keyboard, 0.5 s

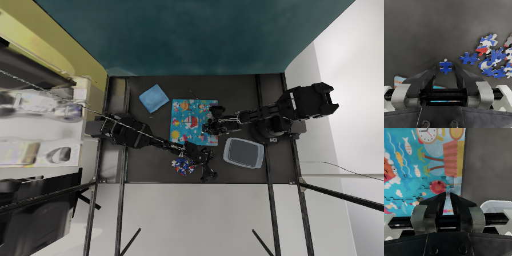R 115 785 133, 0 100 0, 100 0 -4, 5. L 35 792 -21, 0 100 0, -94 0 -35, 35. Camera 807, -2 98 20, 100 2 0

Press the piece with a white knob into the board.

R> s1 x1 L> s2
